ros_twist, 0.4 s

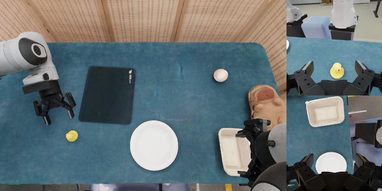R 329 -253 312, -2 2 -100, -100 3 2, 85. L 386 339 114, -79 -35 -50, -36 93 -8, 85. Camera 282 -2 762, 36 4 -93, 13 -99 0

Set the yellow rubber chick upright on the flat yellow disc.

right_twist: {linear: {x: 0.000, y: 0.000, z: 0.000}, angular: {x: 0.00, y: 0.00, z: 0.00}}
right_gripper: {position: 0.085}
left_twist: {linear: {x: 0.000, y: 0.000, z: 0.000}, angular: {x: 0.00, y: 0.00, z: 0.00}}
left_gripper: {position: 0.085}
